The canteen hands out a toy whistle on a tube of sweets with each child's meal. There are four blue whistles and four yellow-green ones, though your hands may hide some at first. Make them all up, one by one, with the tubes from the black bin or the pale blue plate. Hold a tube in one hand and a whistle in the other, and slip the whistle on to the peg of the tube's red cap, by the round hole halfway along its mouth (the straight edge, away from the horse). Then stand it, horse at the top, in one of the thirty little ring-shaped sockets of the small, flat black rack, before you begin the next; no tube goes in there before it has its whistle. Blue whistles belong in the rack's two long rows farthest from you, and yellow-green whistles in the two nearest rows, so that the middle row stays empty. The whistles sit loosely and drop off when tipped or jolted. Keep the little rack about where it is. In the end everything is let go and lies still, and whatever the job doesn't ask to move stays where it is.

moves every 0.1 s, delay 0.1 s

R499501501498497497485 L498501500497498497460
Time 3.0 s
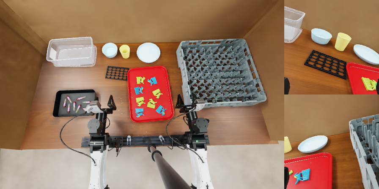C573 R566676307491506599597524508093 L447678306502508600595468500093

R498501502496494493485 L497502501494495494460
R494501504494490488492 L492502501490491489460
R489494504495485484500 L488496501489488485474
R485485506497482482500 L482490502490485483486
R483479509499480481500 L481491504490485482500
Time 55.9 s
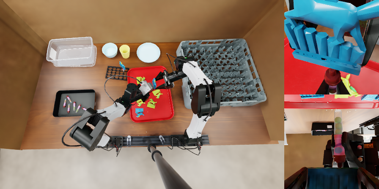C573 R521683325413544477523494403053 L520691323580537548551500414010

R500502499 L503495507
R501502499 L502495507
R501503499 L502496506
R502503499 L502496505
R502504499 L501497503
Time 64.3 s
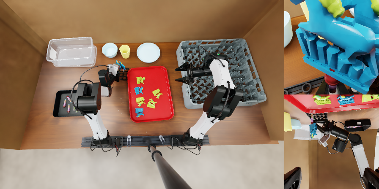C573 R553674337411544508490496401067 L461711371538536585590506457010

L499505500499501498500
L499503499499502497500
L501502498499502497500
L503501498499502497500
L504501498499502498500
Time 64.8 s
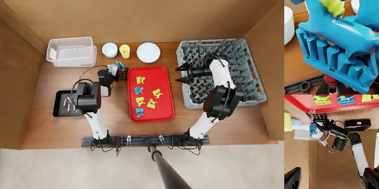C573 R553674337411544508490496401067 L460712372538536585591504458010

L504501498499503499500
L504501498499503499500
L504501498
L503502498
L502502498
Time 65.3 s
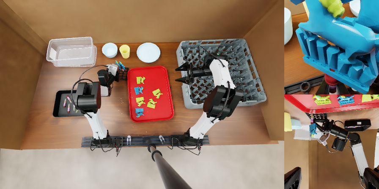C573 R553674337411544508490496401067 L461712372539535585590503457010

L501502499
hold
hold
hold
R496503500500499495510 L500501499500500500514
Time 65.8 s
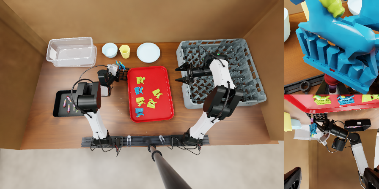C573 R553674337411544508490496401067 L461712371540536584590502456010

R492505499501497490511 L500501499500500500514
R480511496501495484506 L497500494500500500509
R466515493500493480500 L494498488
R468513492498495484500 L494498486
R469517491496497485500 L492495481
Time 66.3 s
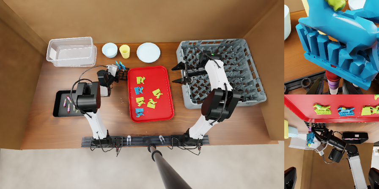C573 R548676337417555506494502400077 L460713371541536584590502456023

R470520493497498484500 L491486480
R465523492497497483500 L489480478504500501500
R473516493497498487500 L492478485505501502500
R474516494498500487500 L491478483501501503505
R472517495500500486500 L488480478497501505505
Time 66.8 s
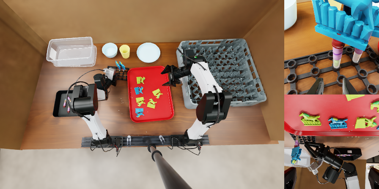C573 R533684334428570499503501400077 L456714363540539583590499457024

R465520493500498485500 L484477474495501506500
R472515493499499488500 L488477482499501506500
R474517496499500488500 L488479483498501506500
R472521497500500486500 L487484478494501506500
R465525496500498485500 L482481476493501508500
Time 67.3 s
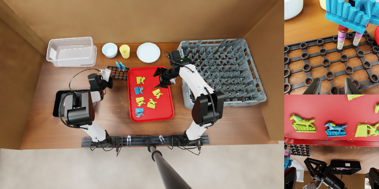C573 R523689333438578497507502400077 L450710357538549578591498458027

R472523497499499488500 L486477485499502507500
R474527501499500487500 L485475488500502508500
R471527505501500485500 L482476485497502508500
R463528505502498484500 L477473483496502509500
R470521506503499487500 L481471493501502509500
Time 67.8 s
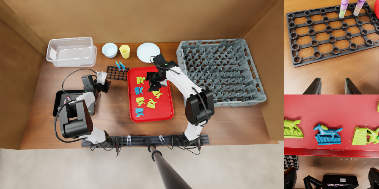C573 R509697329453588493513500401077 L443709344535567566591493460027

R473522506503499486500 L478472491500502510500
R472524507504498483500 L474476483495502510500
R470526505504497482500 L470476482495501511500
R475527503503497483500 L467473484496501513500
R483524505504498483500 L467475481494502513500
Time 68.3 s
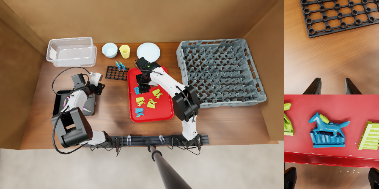C573 R498703328467594492519499402077 L435705336532577555591491460027

R488521508505499485500 L467477481495502513500
R491516508504499489500 L465479481494502514500
R494511507503500493500 L464480478492502514500
R496508507503501496500 L466482480493502514500
R496507506503501497500 L464485479492503514500
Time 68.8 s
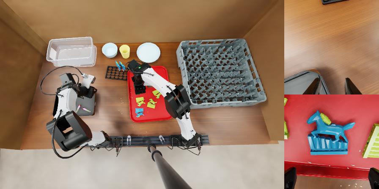C573 R494709328481598493523497403077 L423699325525588539592491462027

R496507505502500497500 L464488475488503514500
R496507503 L467491479489503513500
R495507503 L466496477487503513500
R497505500 L465500472484502513500
R498502501 L470500478487502511500
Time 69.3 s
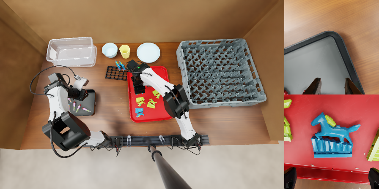C573 R494710329483598494522498403077 L413695317517595526593494463027

L468502478485502512500
L467504475482502512500
L465509472479501513500
L466512472478501514500
L475508480484502512500
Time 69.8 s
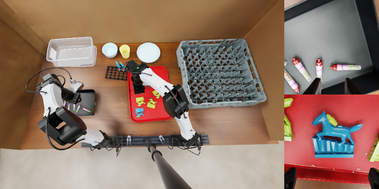C573 R493710329484599495522498403077 L400698307506600502593495464027

L479510482484501511500
L481511484484501511500
L483512486484501510500
L487512488487500509500
L489508493491500508500
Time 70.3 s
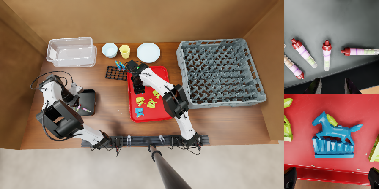C573 R493710329484599495522498403077 L394704301498599483593496464027

L492507496493500507500
L495507496494500506500
L496508498494500506500
L496508498495500506500
L497509497495501505500
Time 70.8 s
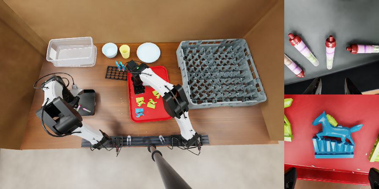C573 R493710329484599495522498403077 L393707300495597476594496465027

L498507497496501504500
L499505496496501504500
L500504496496501503500
L501503496497501503500
L501503496497501503500
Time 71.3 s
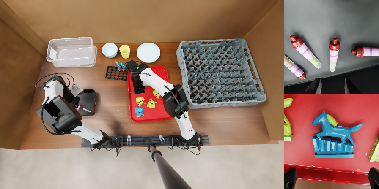C573 R493710329484599495522498403077 L392709300493596474594497465027

L501502497497501503500
L501502496497500502500
L501501497
L500501497
hold
